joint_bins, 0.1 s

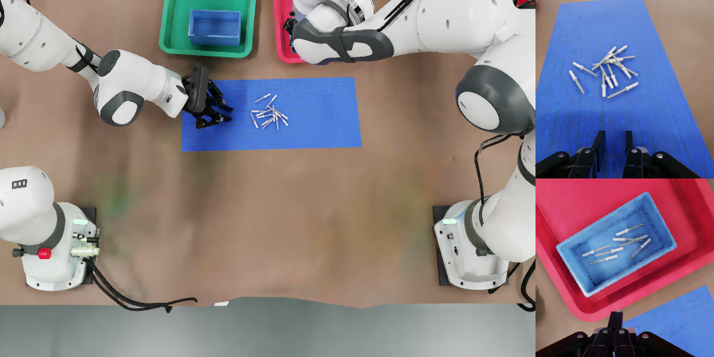R joints 40 26 2 -112 -3 139 68, 468 -110 105, 4 -1 -100, -40 -92 -1, 2. L joints 16 51 -42 -144 46 196 40, 313 104 17, -7 -69 -72, -99 11 0, 24. Camera -158 -23 1257, 23 1 -97, 0 -100 -1

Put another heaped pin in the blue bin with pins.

127 132 125 134 130 126 138 0 128 128 128 128 128 128 128 71
